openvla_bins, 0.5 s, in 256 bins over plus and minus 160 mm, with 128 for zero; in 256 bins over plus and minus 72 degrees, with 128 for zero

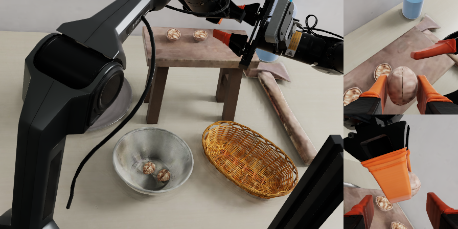R 110 -192 795, -92 -36 17, 40 -88 26, 58. L 82 -208 788, 30 9 95, 83 45 -31, 31. Camera 704, 14 -69 -71

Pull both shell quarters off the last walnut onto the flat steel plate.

115 123 131 128 128 129 148 128 129 128 128 128 128 65
